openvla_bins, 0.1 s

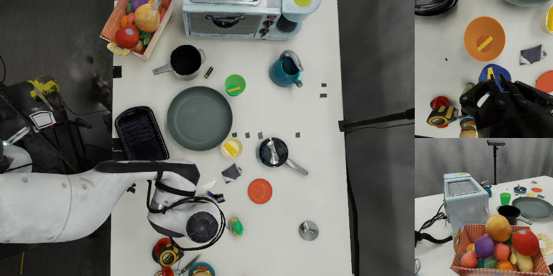R -6 221 863, 1 7 100, 95 -31 1, 19. Camera 938, 0 -7 -100

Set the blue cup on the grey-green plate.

134 125 121 127 123 127 106
